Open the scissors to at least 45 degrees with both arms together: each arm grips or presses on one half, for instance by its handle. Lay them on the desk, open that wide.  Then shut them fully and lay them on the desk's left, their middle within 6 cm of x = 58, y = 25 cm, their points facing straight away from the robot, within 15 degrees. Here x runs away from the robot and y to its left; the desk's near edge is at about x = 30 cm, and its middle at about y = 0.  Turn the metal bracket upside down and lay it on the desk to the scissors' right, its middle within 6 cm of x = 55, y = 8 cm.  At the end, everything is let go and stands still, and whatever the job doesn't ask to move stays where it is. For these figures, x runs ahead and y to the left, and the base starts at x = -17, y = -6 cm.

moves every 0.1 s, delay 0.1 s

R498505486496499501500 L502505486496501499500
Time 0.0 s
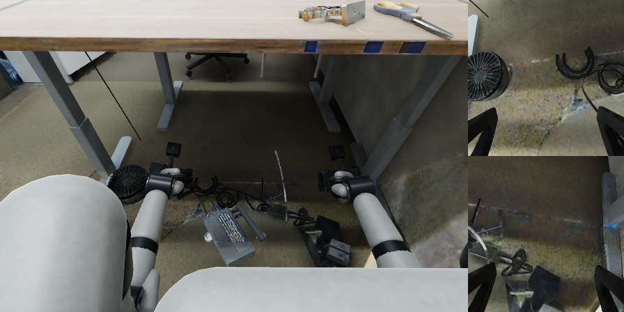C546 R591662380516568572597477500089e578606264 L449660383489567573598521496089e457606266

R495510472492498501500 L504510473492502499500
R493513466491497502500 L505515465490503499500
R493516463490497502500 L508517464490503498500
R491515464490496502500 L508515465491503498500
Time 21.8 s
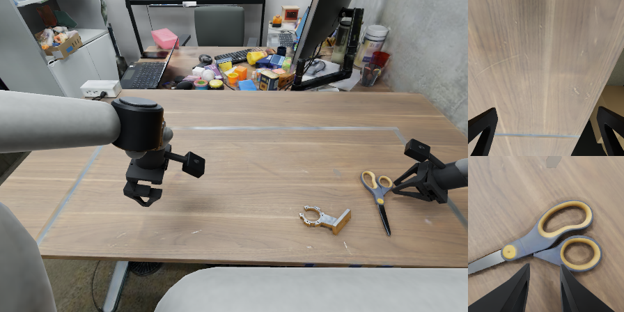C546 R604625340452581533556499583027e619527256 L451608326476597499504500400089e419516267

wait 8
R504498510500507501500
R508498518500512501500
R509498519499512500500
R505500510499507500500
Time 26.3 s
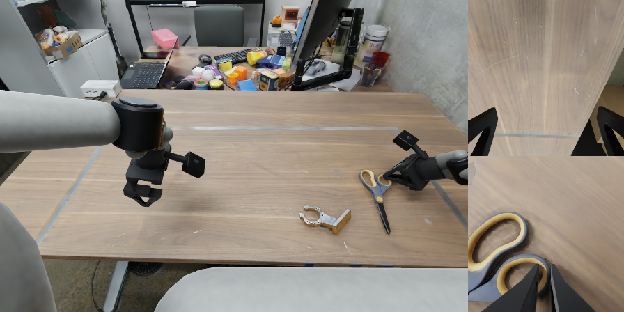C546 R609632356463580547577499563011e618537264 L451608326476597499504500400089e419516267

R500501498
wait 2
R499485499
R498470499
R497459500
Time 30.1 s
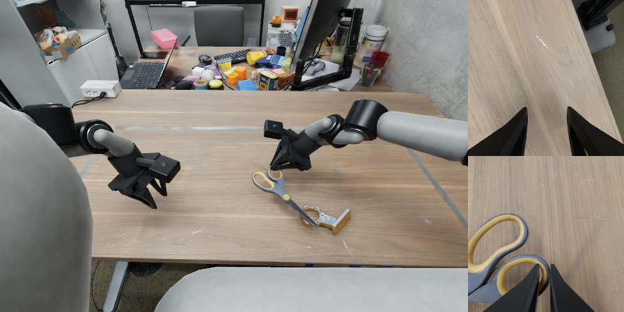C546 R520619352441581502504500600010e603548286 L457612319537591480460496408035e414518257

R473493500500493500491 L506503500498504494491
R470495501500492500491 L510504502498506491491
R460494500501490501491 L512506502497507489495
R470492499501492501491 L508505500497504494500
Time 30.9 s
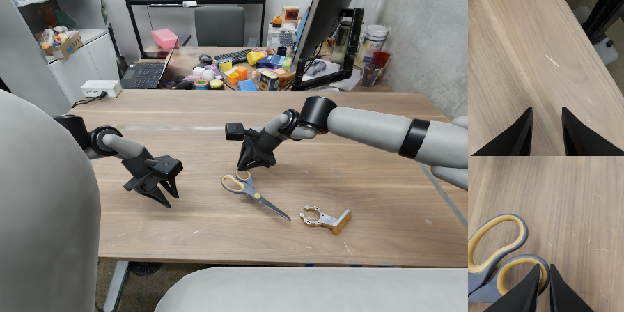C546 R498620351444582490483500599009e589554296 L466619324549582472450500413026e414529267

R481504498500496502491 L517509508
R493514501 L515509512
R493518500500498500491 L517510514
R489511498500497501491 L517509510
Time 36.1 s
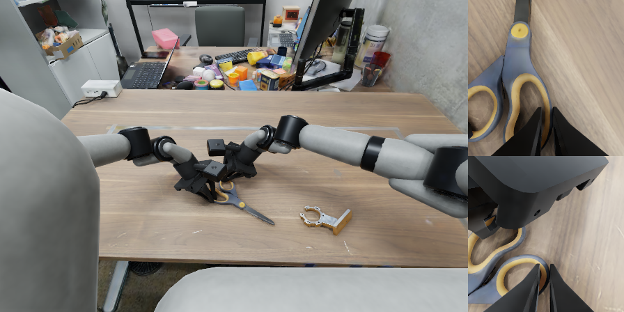C546 R490632351443581487477499597009e581562298 L485633334549582471450500413010e422545280

R508494504500511500491 L500493489500486499491
R509494505500513501491 L499493489501483499491
R508494505500514501491 L499494490500483499491
R509494505500514501491 L500494491500483499491
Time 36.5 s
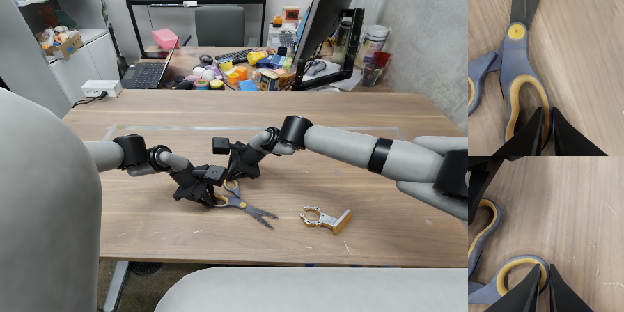C546 R495632353442582497495500600009e584563296 L485633329554582482469499405009e418541276

R508494504500513502491 L501494491501484500491
R504494501500508502491 L500495494501490500492
R503494500500506501491 L501495495500492499492
R504494501500508501491 L501495495500490499492
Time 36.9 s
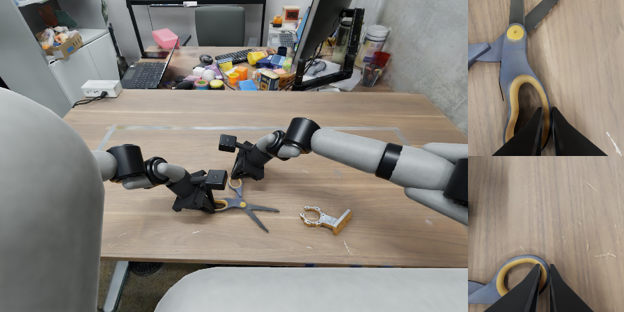C546 R498632355442581506509499600009e586564294 L486633326557582491485499401009e416538272

R505494501500509501491 L501495494500489499492
R502494500500505501491 L501496496500493500492
R499497499 L500499499501497500492
R498499500 L500502501
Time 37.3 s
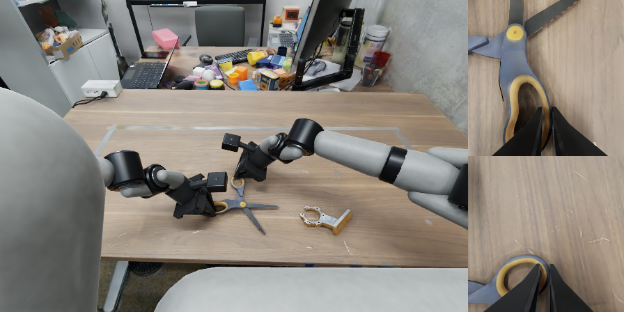C546 R500632355443581511517499599009e588565293 L486633324557582497495499400009e415537270

R497500499 L500502501
R497499498
R498500498
R499500498
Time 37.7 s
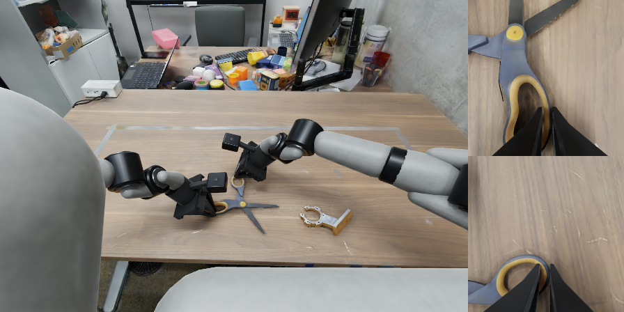C546 R500632356442581511517498599009e588565293 L486633324557582497496500400009e415537270

R499500498
R499500498
R499500497
R499500498
R499500498
R499500498
R499500498
R499500498
R499500498
R499500498
R499500499499500500514 L500499500500500500514
R500499500499500500511 L500499500500500500511
R500499500499500501509 L500499499499500500509
L502498497
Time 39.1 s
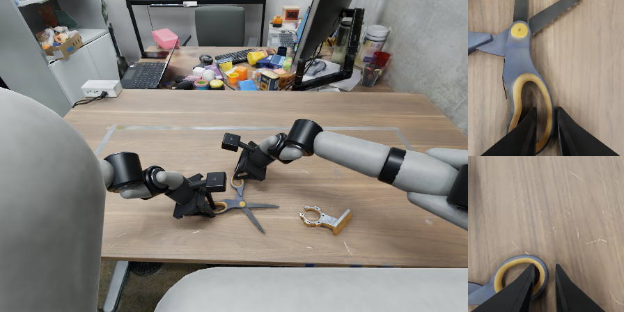C546 R499632356442581511517499599019e588565293 L486633325557582499497501400018e415537270

R499490500 L501490498
R499482500 L501483498
R503469501 L501473500500502500500
R504459502 L498470502501503502500
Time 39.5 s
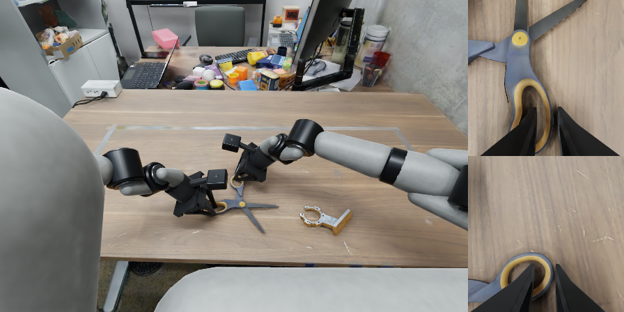C546 R500630353442581508517502598019e589564292 L486628325557582497495500400018e415534270

R517462502 L500480506501507505518
R530471500 L504492509502510506518
R535480498 L507498510502510506510
R534481498 L509500508502510506516
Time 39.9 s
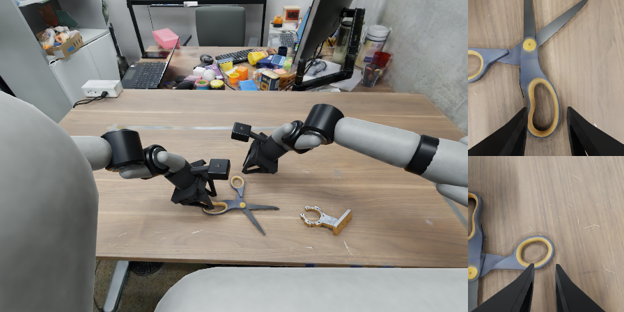C546 R510622352442581509517502598019e597557289 L487624327550586493485501401035e416532271

R532479497 L507499510502510506515
R532478498 L507498510502510506508
R533478498502500500505 L507498511502510506515
R533479496502499500505 L508498511502510506515
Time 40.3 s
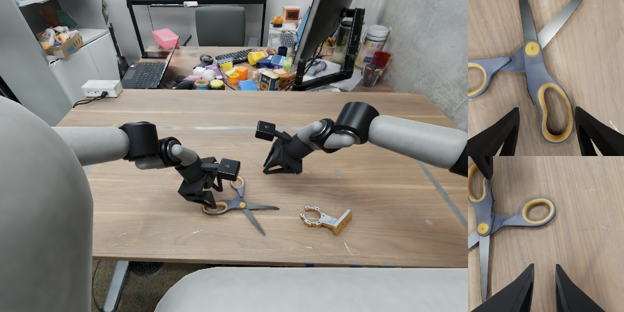C546 R522618349442581509517502598021e606550282 L489625331541590490472502404056e419533276

R532479497 L507498510502510506509
R530480499 L507498509502509506515
R525480499 L506498508502508505514
R520482499 L506498506501507504508
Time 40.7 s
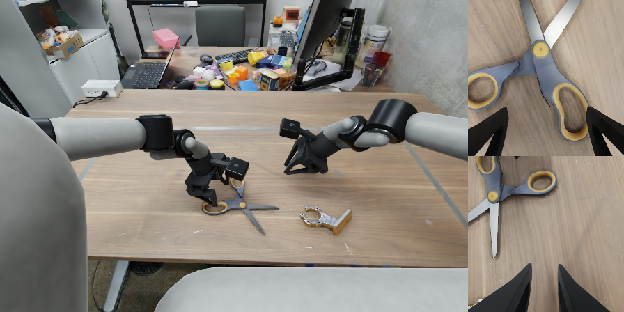C546 R535614347442581509517502598023e612543276 L491626335533594488460502408076e422535281

R515483500 L504498505501505503500
R511484500 L503498504501505503500
R507485501 L502498503500504502500
R502486502e503497496 L503500502500504502513
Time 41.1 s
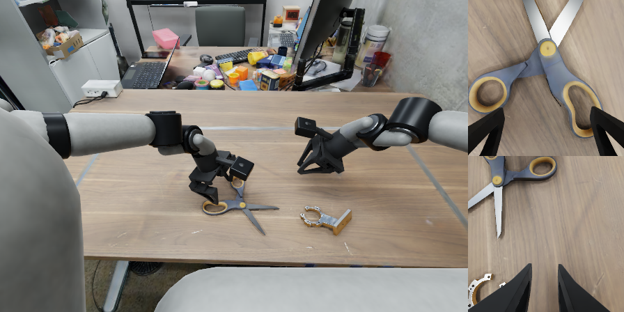C546 R541612345443581509518502598023e614540272 L492626337528595487455502411077e425535283

R497488503 L504502503501505503513
R496490502 L505503504501506503507
R498495499 L505503503500506503500
R498493501 L504504503500505503500
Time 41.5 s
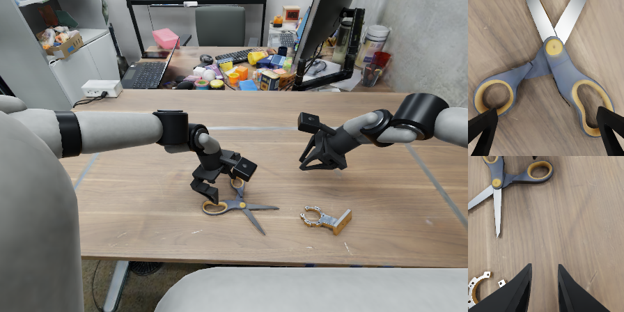C546 R541610346442581510518500598023e615539271 L493628339524596488450501413089e427536286

R498492502 L503502502500504502500
R498493502 L503500500500503501500
R499496501 L501499498
R499496501 L500499498
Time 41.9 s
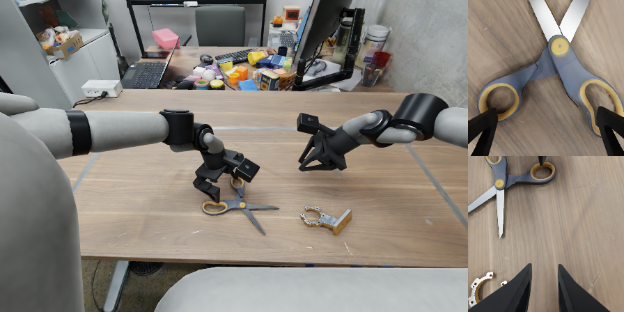C546 R540610346442581509517501599023e615539271 L494628340522597488447501415089e428537287

R500497501 L500499498
R500497501 L500499498
R501498501
R500498501
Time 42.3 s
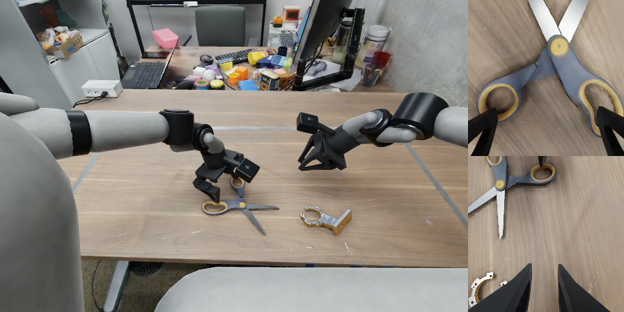C546 R540610346442581509516500599023e615539271 L494628340521597487447501415089e428537287

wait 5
L501503497500503500500
L502506494500505500500
L502505494500503500500
L501506498
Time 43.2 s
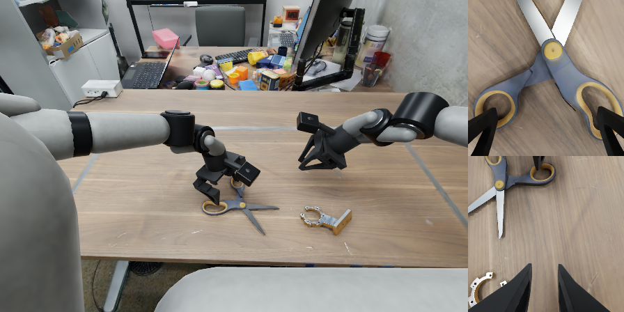C546 R540609346442581510516500599023e615539271 L494630338520597487443501418089e428538287

L501507500
L501508500
L501508500
L501508501
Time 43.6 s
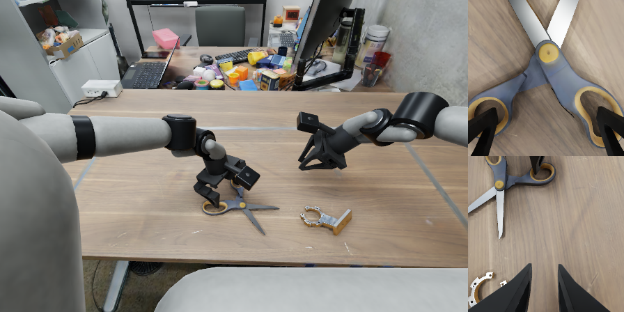C546 R540609346442581510516500599023e615539271 L494632338520597486443500418089e429539288

L501508501
L501505501
L501502501
L501502501
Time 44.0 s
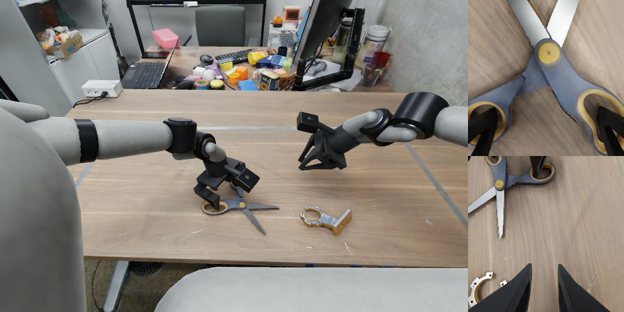C546 R540609346442581510516500599023e615539271 L494634338520597486442500418089e429540288

L501502501
L501502501
L501502501
L501502501
L501502501
L501502501
L501502501
L501502501
L501502501
L501502501
L501502501500499499460
L501502501500499499460
L501501500500499499460
L501500500500499499460
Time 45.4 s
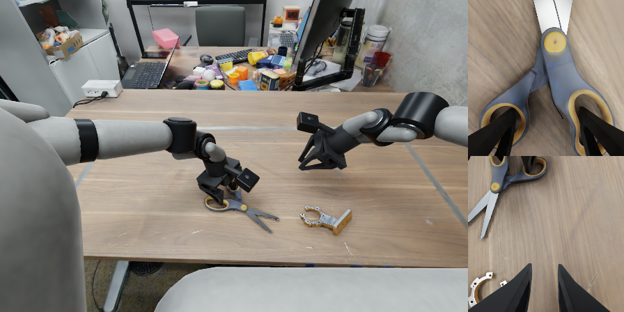C546 R540609346442581510516500599023e615539271 L494634338520597486442500418040e429540288

L500499500500499500461
L500499500501499500475
L500499500501500500476
L499500500501499500476
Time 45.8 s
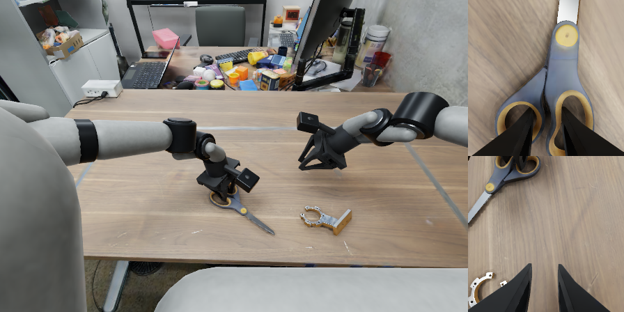C546 R540609346442581510516500599023e615539271 L494634338520597486442500418025e429540288

hold
hold
hold
hold
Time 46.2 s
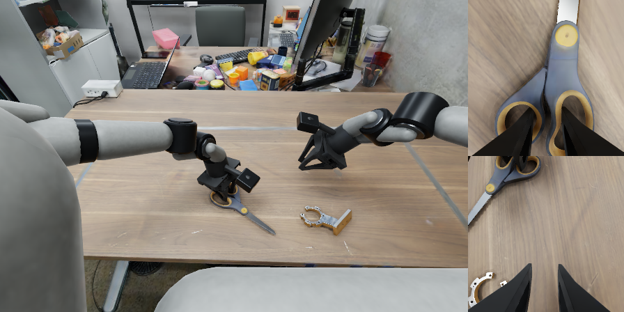C546 R540609346442581510516500599023e615539271 L494634338520597487443501418025e428539287

L499485500
L498470500499498500490
L497462503500497500490
L490470509501489500490
L485479509501482500490
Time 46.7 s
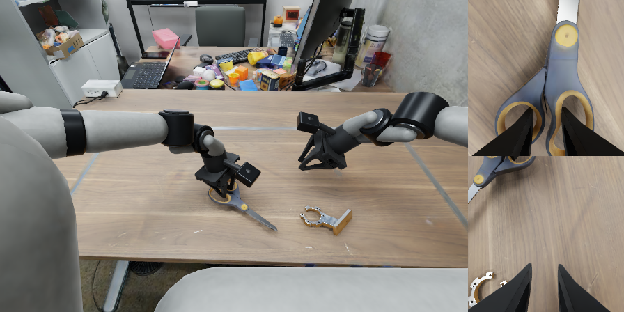C546 R540609346442581510517500599023e615539271 L493625337521597487448500414025e426535285

L483488508501480500490
L485492508501480499490
L485493509501480499490
L485493509501480499490
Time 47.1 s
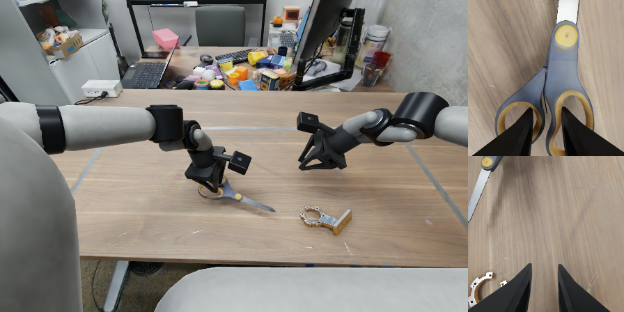C546 R540609346442581510516500599023e615539271 L486623339523597494475500403025e423532282

L485495507500479499490
L486495507500479499490
L486494508501480499490
L485494508501480499490
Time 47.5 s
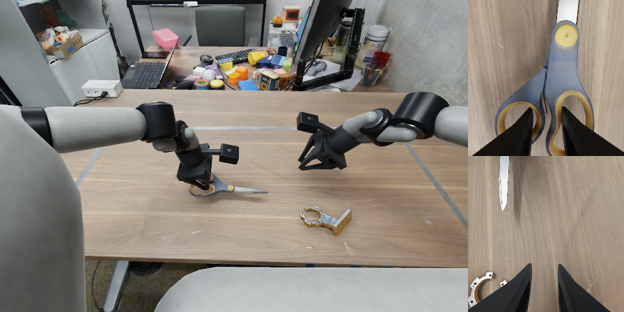C546 R540609346442581510516500599023e615539271 L479623341524597501504499400025e421532279

R506499496499494495500 L485495507501480499490
R511500492497488490500 L485495507501480499490
R513499490496485488500 L486495506500480499490
R513500489496485489500 L485495507500480499490
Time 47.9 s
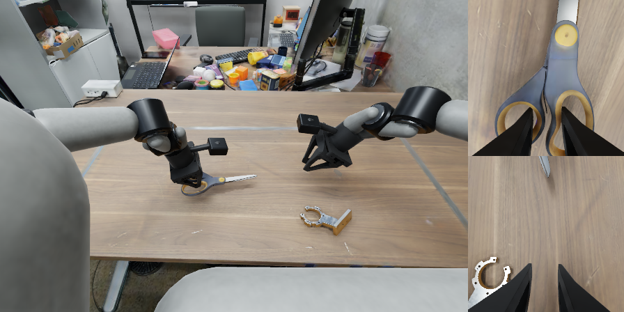C546 R544609344451587500503502600023e614537272 L473623342523597507533500406025e419534277

R512500490496485489500 L485496507501480500490
R512499490496485489500 L485496507501480500490
R511499490496484489500 L486496506500480499490
R511499490496484489500 L485495507501479499490e495512496
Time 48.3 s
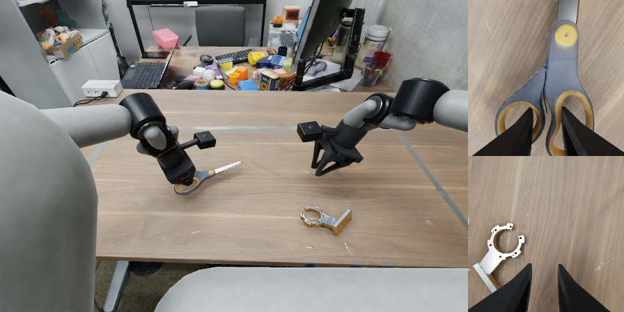C546 R550609339468594486482508598023e613534274 L467623344519597513558500419025e418536276

R511500490496484489500 L483496507501479499490e495512496
R512500489496484489500 L483499505500480499490
R512500490496485489500 L485500504499480499490
R513499490496485489500 L482496508501479500490
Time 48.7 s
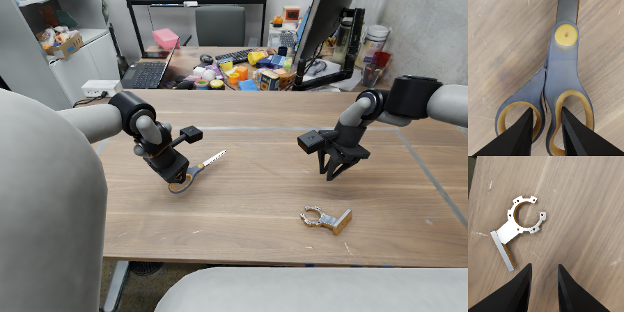C546 R556610336488596477464518592023e611533276 L460623345514597518579500439025e416540275

R512499490496484489500 L483495508501479499490
R513500490496484488500 L483495509501479499490
R513501489496485488500 L482496509501479499490
R513502489496485489500e491485506 L483495509502479499490
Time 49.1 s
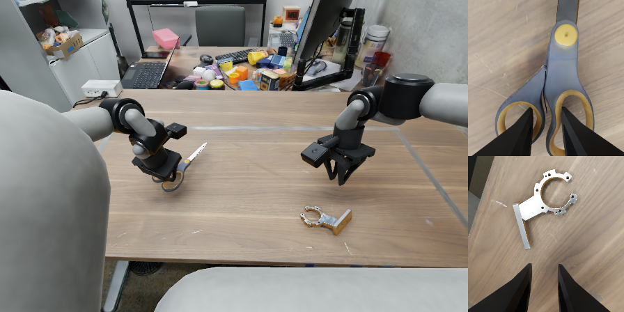C546 R561610332510595471449529581023e609531277 L453625345509598520594498465025e418537276

R514514487496487491500e492486505 L483487515503481501490
R514520489498490493500 L490475529507484501490
R510519493500493496500 L498478526507489500490
R505512494499497498500 L499498513503492499490
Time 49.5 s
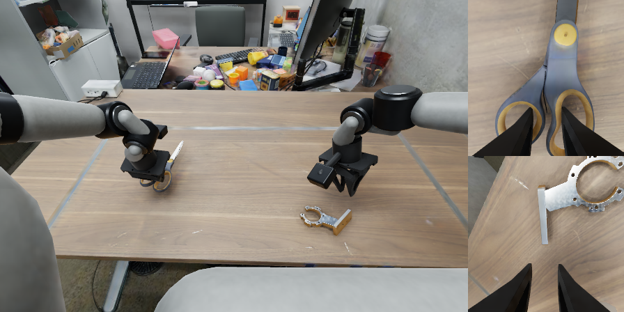C546 R567616327525592471441538571023e607528278 L447623347502597522599501488025e425524280

R501505497e495492503 L498510509502493499490
Re493488504 L498513506501494499490
R498499500 L501509505501495499490
R497496504 L501505507502495499490e509498508
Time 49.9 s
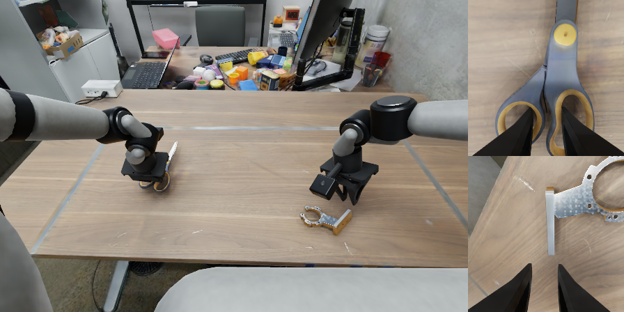C546 R568618326526592470442540571023e606527279 L445630348500598522600500497025e428523282

R498499500 L501502507502497499490
R499500498 L504499509
Re494489503 L506500509502500498490
Re493487503 L506503507
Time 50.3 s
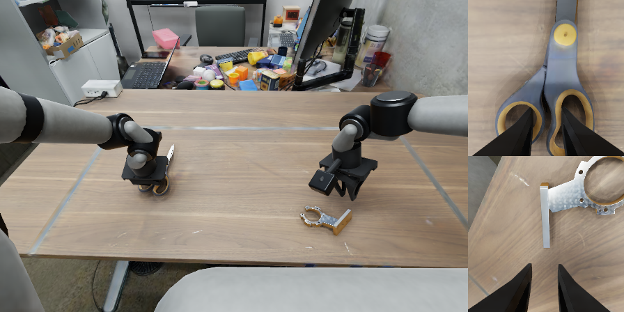C546 R567618326525592469441540571023e605526279 L443632348498598522600502499025e430524284

R500497502 L506504506e509498507
R499496505 L506501507502500498490e509495506
L506498507
R501500498 L506497506
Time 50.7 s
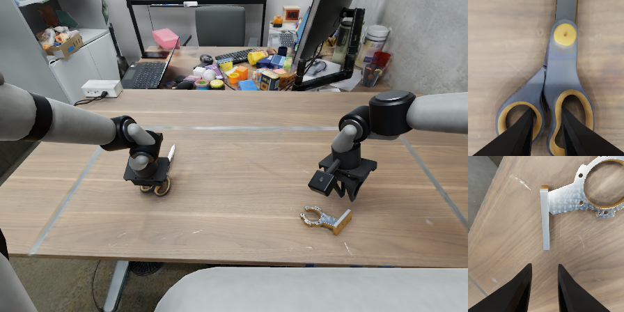C546 R567618327525592470441539571023e604524280 L444634349498597523600502499025e432524286

L505498504
L505498504
L505497504
L503497503
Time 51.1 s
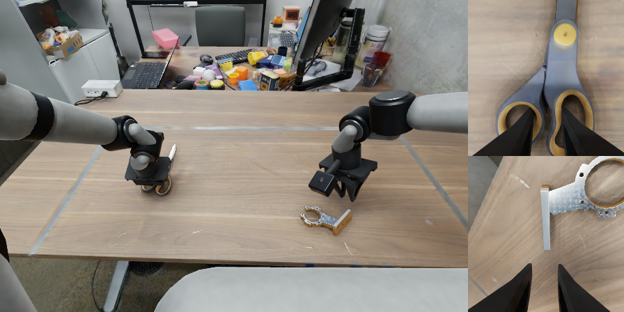C546 R567618326525592470441539571023e604524280 L445634349499597523600501499025e432524286

L502498503
L502498502
L501498502
hold
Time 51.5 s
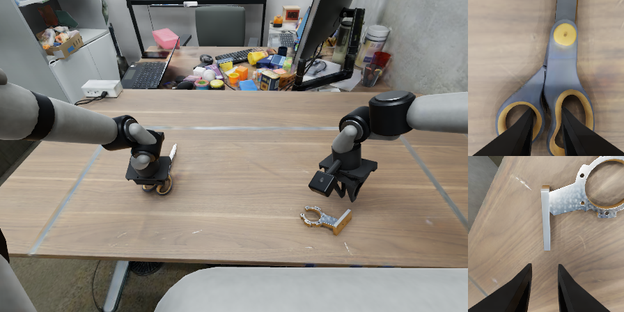C546 R567618326525592470441539571023e604524280 L445634349500597523600501499025e432524286

L500498500500500499514
L499497499500500499509
L498497499500500500508
L498497500
L499488500500502501500
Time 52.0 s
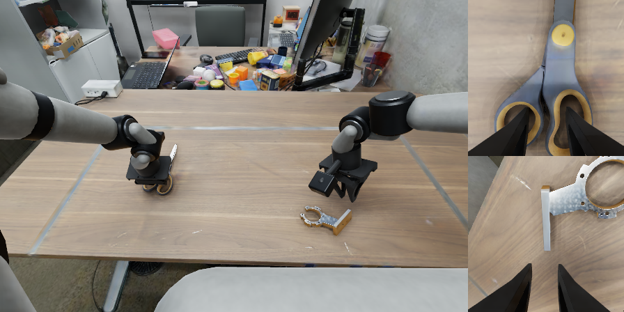C546 R567618326525592470441539571023e604524280 L445633350501597524600500499033e432522286

L499479500500504501500
L499470497500511501500e502473490
L495468492500517501500e502468485
L496467490500519501500
